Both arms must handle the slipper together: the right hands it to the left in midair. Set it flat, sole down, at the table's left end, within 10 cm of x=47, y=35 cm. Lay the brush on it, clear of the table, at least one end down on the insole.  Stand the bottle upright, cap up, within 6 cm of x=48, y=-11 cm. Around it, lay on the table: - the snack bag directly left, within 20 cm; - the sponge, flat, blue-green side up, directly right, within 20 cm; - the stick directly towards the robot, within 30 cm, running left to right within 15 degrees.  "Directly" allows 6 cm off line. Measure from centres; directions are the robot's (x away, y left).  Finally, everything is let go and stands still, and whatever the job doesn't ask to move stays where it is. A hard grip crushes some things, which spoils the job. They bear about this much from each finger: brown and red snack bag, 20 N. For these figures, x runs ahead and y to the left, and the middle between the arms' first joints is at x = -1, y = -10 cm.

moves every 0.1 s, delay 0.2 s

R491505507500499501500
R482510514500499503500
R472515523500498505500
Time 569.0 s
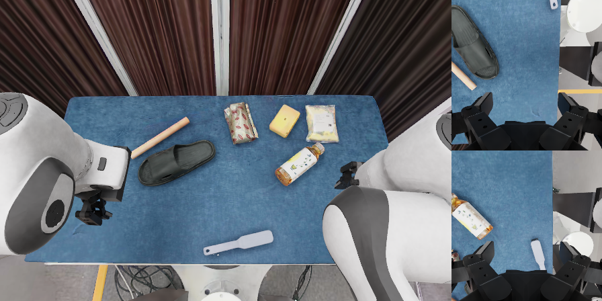C567 R563646278498600498493498400085e557558163 L440646288499600499494499400085e432559171

R464519530499498507500
R461522534499498508500
R471517528499499506500
R472517529498499506460
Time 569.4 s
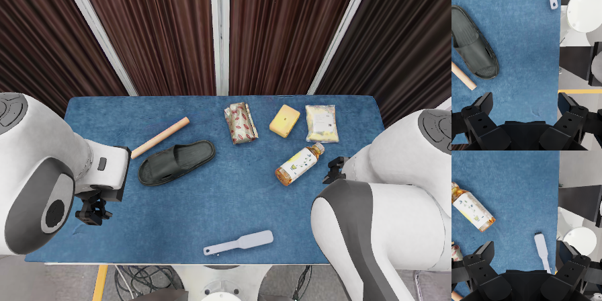C567 R557649283494600498495498400085e559556167 L440646288499600499494499400085e432559171

R470516531499498507460
R465517534499498508460
R471515528499497507468
R470516530499497507478
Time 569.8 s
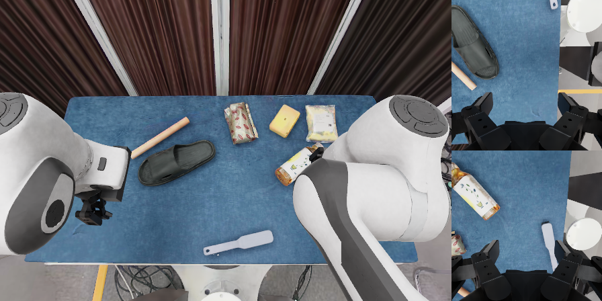C567 R550653289489599497496497400072e560553177 L440646288499600499494499400085e432559171

R469517532499496508488
R465518536500496510500
R472515530500496508500
R471517531500496508500
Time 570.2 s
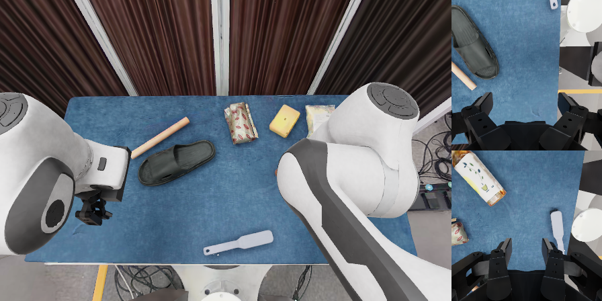C567 R541657298481598496499496400040e560551189 L440646288499600499494499400085e432559171

R470517533500496509500
R466518537500496511500
R473515531500496508500
R472517532499496508500
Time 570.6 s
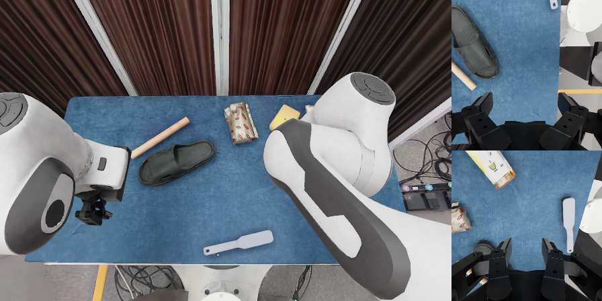C567 R532661306474596495502496400040e559551200 L440646288499600499494499400085e432559171

R470518534500496509500
R466519537500496511500
R473516531500497509500
R472518532500496508500
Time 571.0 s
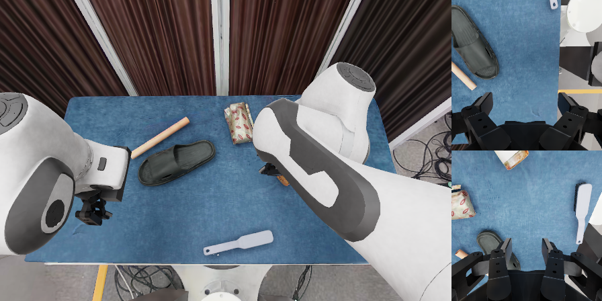C567 R524665313466594493506495400040e557552211 L440646288499600499494499400085e432559171

R469518534500496509500
R464519536500496510500
R471517530500496509500
R470519530500496509500
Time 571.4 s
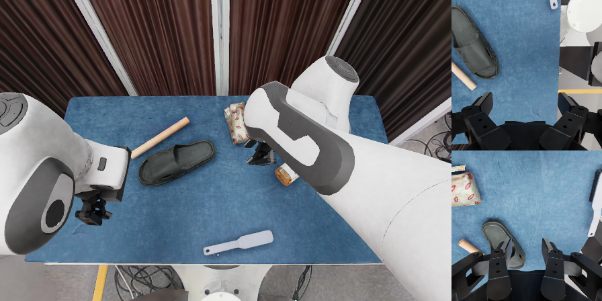C567 R517669321459591492509495401040e555555222 L440646288499600499494499400085e432559171

R468519531500496509500
R464520533500496510500
R470516527500496509500
R468518527499496509500 L494501503500499499460
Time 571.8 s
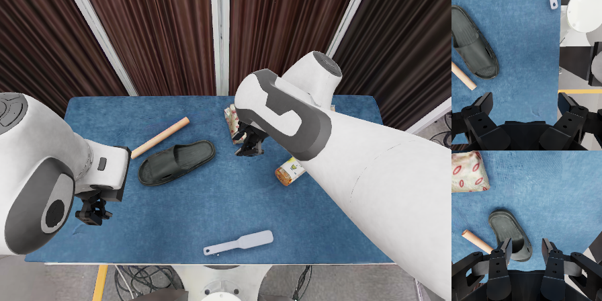C567 R509673329452588491512496401040e553559232 L440646288499600499494499400085e432559171

R467519528499496510500 L489502506500498498460
R463521530499496511500 L483503508500497496460
R469517524499496509500 L484504508500497497469
R468520523499496509500 L478506511500496495478
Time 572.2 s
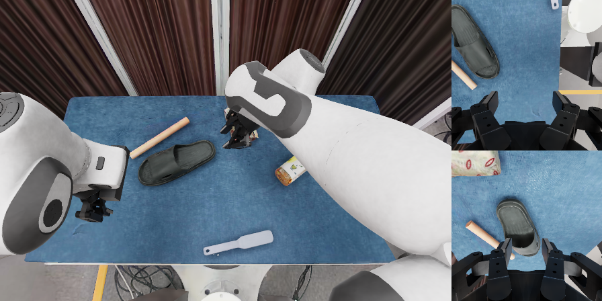C567 R500678337447584490515498401040e551564241 L439646288500600499495499400067e432558171

R466521522498496510500 L474507515500494493488
R462523523498495511500 L468508518500493491500
R469519519499496509500 L474507516499495492500
R470522516499497509500 L476508516499495491500
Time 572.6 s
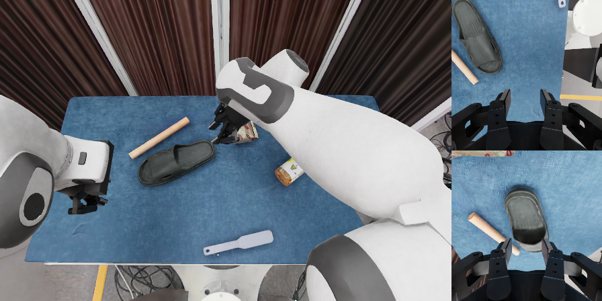C567 R493683342442581489517498402040e549570249 L434646290503600501500501400040e432558172

R472521513499497508500 L479507516500495491500
R473520511499497508500 L480507516500495491500
R475518509499497507500 L481507515500495492500
R478516508500498507500 L484506513500496493500
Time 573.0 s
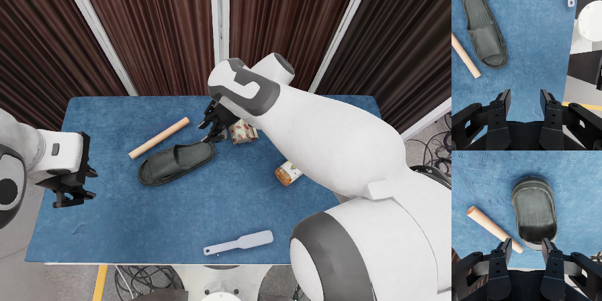C567 R484689346438577486520499402040e547577256 L426648294511599502507501400040e431556177

R484511507500499506500 L490505510499498495500
R487509505500499505500 L492504509499499496500
R489508504500499504500 L493503508500499497500
R489508502500499504500 L493503508500499496500
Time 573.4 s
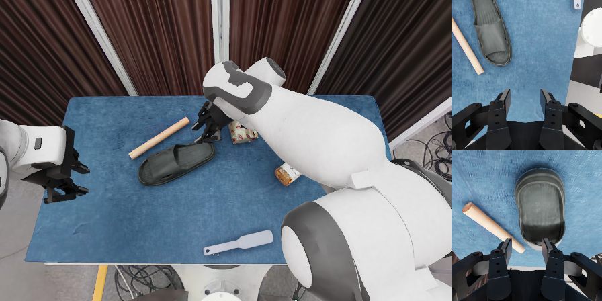C567 R478694348435575484522499402040e546583260 L420649297516599502512500401040e430555181

R488508502500499504500 L492504507500500496500
R488509501501499503500 L492504507500500496500
R488509501501500503500 L492504507500500496500
R490508502501500503500 L493504507500500497500
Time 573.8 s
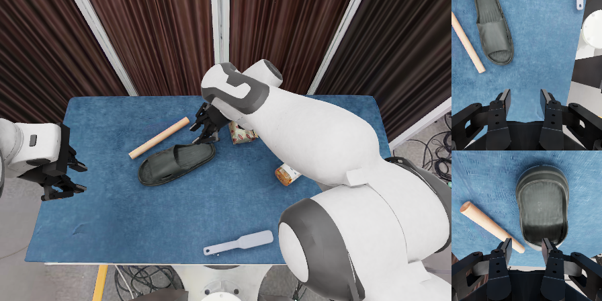C567 R476696348434574484523498403040e545585262 L419649298518598503514500401040e430554183

R492507503 L495503506
R494505504 L497503505
R494504504 L499503504
R495504504 L499503504
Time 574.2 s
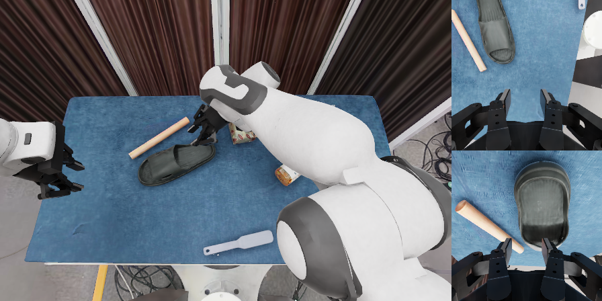C567 R475697347434573483523498403040e545586262 L417650299519598503515500401040e429554185

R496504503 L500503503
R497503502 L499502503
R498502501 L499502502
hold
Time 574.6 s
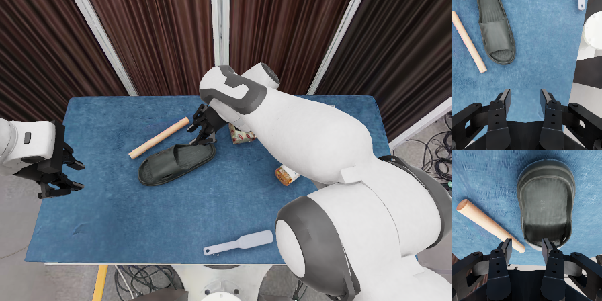C567 R474698348433572484523499403040e545586263 L417650300520598503514500401040e429553186

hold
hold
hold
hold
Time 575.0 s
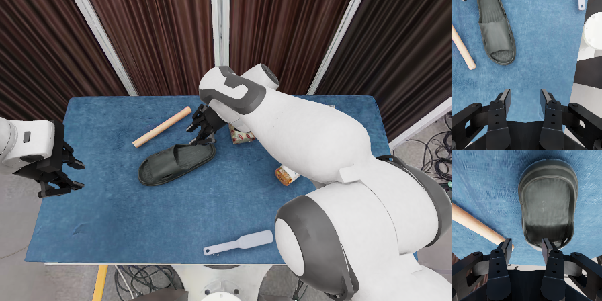C567 R473698348432572484523500403040e545587263 L417651300521598503514500401040e429553187

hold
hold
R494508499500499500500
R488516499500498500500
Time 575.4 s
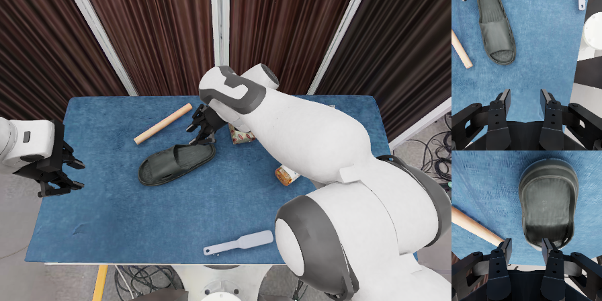C567 R473698348432572484523500403040e544587263 L416651300521598503514500401040e429553187

R482523498
R480527498
R484522499
R486518500
R489513502
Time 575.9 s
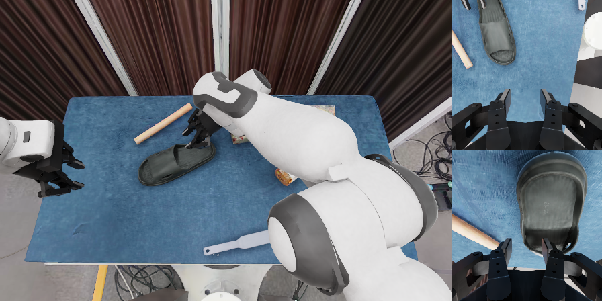C567 R468704347433572483524500403040e542590265 L416651300521598503514500401040e429553187

R490510502
R492508502
R493507501
R493507501
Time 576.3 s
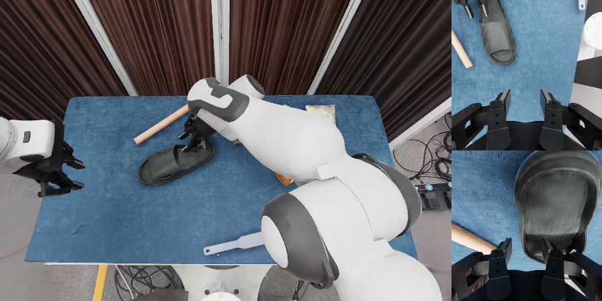C567 R465708346433572483525500403040e541593266 L416651300521598503514500401040e429553187

R493508501
R492508501
R493507501
R495505501
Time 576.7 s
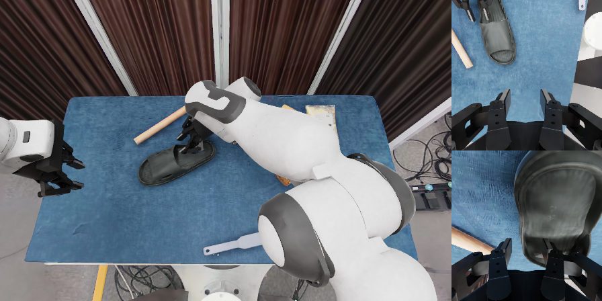C567 R463710346433572483524500403040e540595267 L416650301521598503514500401040e429553187

R497503501
R499502502
R499501502
R499501502
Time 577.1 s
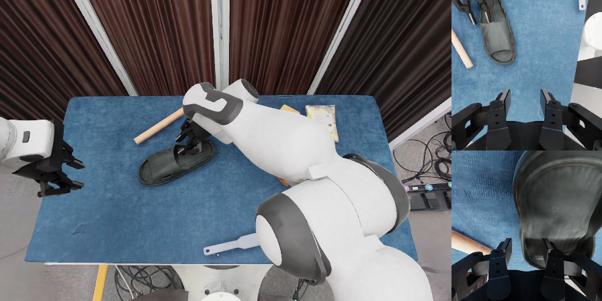C567 R462711345433572483525500403040e539596267 L416650301521598503514500401040e429553187

R499501502
hold
hold
hold
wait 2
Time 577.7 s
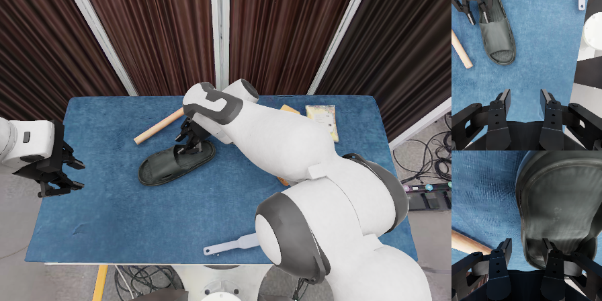C567 R462711346433572483524500403040e539596267 L417651300521598503514500401040e429553187

hold
L510502499500498500500
L520506499500496499500
R501499500500499500460 L533510499500494499500
R501499500500499500460 L543512500501492499500
R501499499500499500463 L542512500501492499500
R501491499499499500472 L543513499501491499500
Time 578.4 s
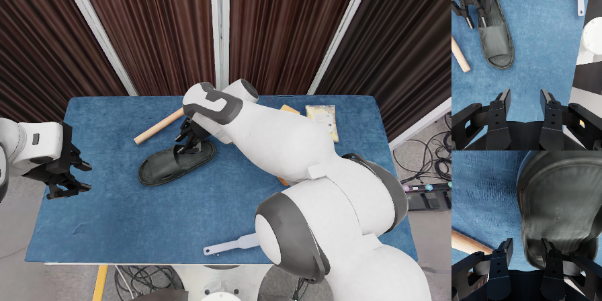C567 R462711346433572483525500403033e539597268 L422652300522598503516499401040e430553186

R501482499499499500482 L543513499501491499500
R501475498499499500491 L542513499502491499500
R502462494499500499491 L543513499502491499500
R504450489498500499491 L543513499502490499500
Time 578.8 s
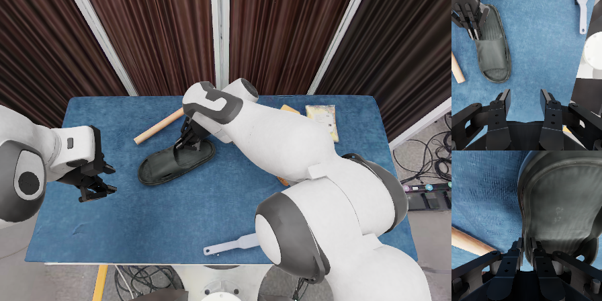C567 R461711347432572484525501403009e539596267 L435656299523597504523499403040e431554184

R506442484 L544513499501490499500
R507453481496500499491 L531509500501492500500
R513460468496500498491 L531509500501493499500
R517468456495501498491 L533509501501492499500
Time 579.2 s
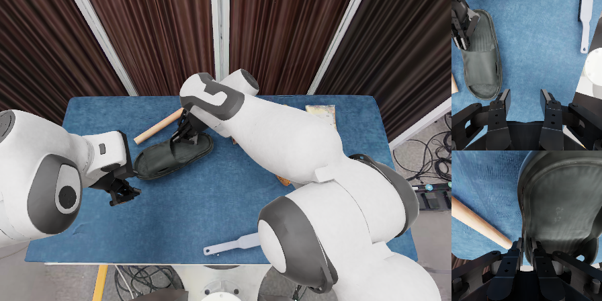C567 R460700349431571486525504403009e540591265 L448660298524597507530499405040e431554183

R521470446495501498491 L539511501501491499500
R519474453495501498491 L531510501501493499500
R520477452497501498491 L530510501501494499500
R519480454 L527510502500494499500
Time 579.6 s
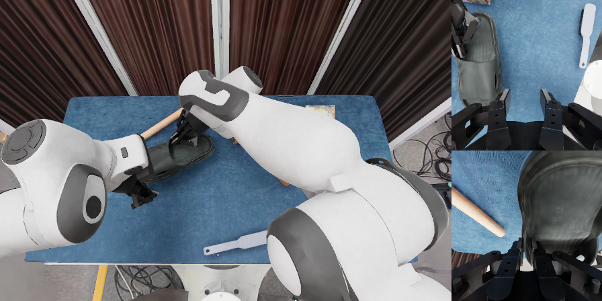C567 R461693343432571484525503403009e541584260 L456662297524597509535500406040e431554183

R519484454 L527511503500494499500
R518486458 L525511503500494500500
R517487463500502499491 L522510504500495500500
R514489472 L516508504500496500500
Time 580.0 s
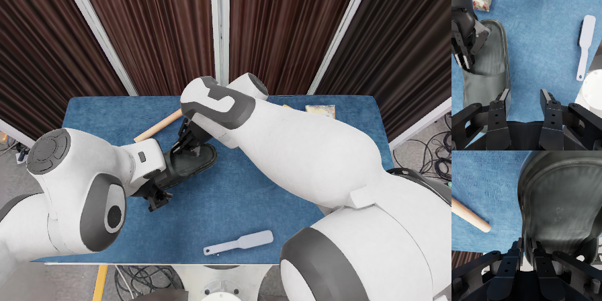C567 R464689332432571483525500403009e543576254 L465664296525596511540500408040e432554184

R513488476 L513507504500497500500
R512488479 L512506504500497500500
R511488481 L512506504500497500500
R511487481 L513507504499497499500
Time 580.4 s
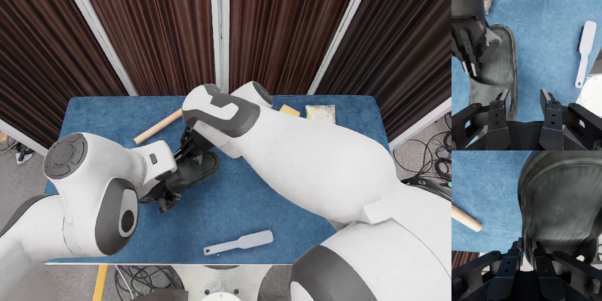C567 R466688326432571483524500403009e544571249 L469666296524596512542501409040e432553185

R510487482 L513507503499497499500
R510487482 L513507504500497500500
R510488483 L512506504
R509490485 L510505504
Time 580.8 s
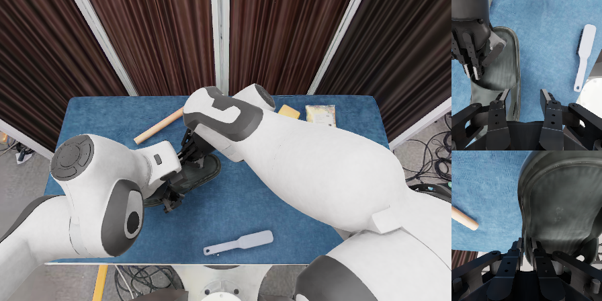C567 R467687323432571483524500403009e545569247 L471666296525596512544500410040e433553186

R508491488 L507505503
R508492490 L506504504
R507493491 L505504504
R507493491 L505504503
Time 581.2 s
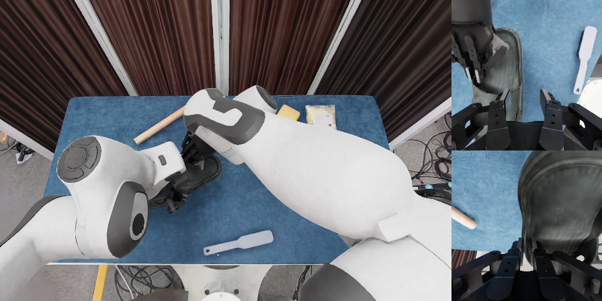C567 R468686322432572483524500403009e545568245 L473667296524596513544501410040e433553187

R506493492 L504503502
R504494494 L502501502
R502496496 L501499502
L501497502
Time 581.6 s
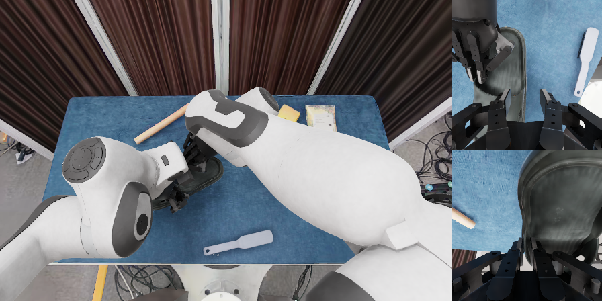C567 R469685320432572484523500403009e546567244 L474668296524596513545501411040e433553188

L501497502
R499502502 L500498501
R499502502
R499502503
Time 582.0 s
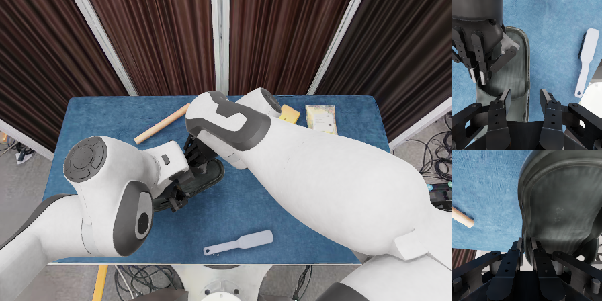C567 R470683319433572484523500403009e546565242 L474668297524596513546501411040e434552189

R499502503
R499502503
R498502502
R498502502
R498502502
R498502502
R498502502
R498501503
R498500503
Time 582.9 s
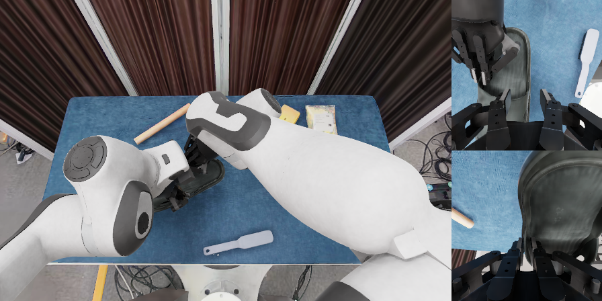C567 R470684319433572484523500403009e546565242 L474668297524596513545501411040e434552189

R499499502
hold
hold
hold
